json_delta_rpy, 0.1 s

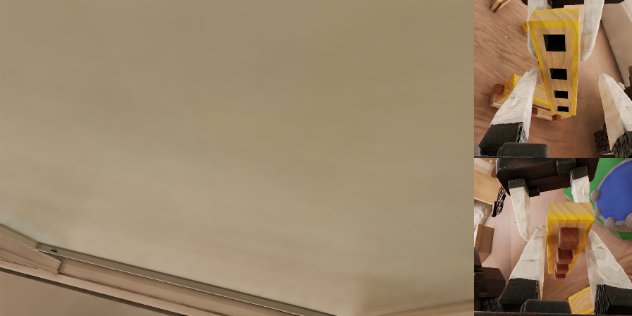R 165 -27 168, -10 95 -31, 56 -20 -80, 31. L 150 6 162, -26 -96 -12, -68 9 73, 48. Camera 521 97 952, -45 -9 -89, -19 98 0

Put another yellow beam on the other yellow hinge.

{"right": {"position": {"x": -5.2, "y": 4.9, "z": -3.6}, "rotation": {"roll": -3.3, "pitch": 5.3, "yaw": -2.2}, "grip": 0.00}, "left": {"position": {"x": -8.5, "y": 14.2, "z": -2.3}, "rotation": {"roll": 1.0, "pitch": 1.3, "yaw": -0.6}, "grip": 0.49}}
